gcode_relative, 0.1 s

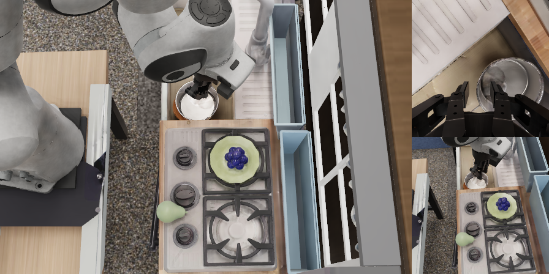R 327 151 -24, 0 1 -100, -61 -79 -1, 32. Camera 318 -285 1027, 0 29 -96, 100 -1 0

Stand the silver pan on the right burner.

G91 G1 X0.2 Y0.3 Z-0.4
